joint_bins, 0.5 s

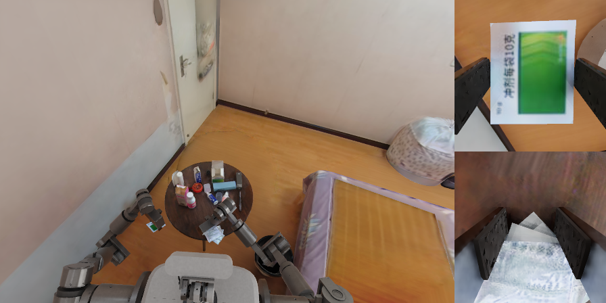R joints 147 -104 -132 -67 29 100 10, 461 38 590, 21 19 -96, 65 -76 -1, 40. L joints -119 -77 131 -119 -36 128 -19, 434 340 650, 0 0 -100, -63 -78 0, 68. Camera -114 -56 1858, 69 1 -72, 5 -100 3

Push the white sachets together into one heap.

129 130 132 118 129 138 130 108 128 128 128 128 128 128 128 175
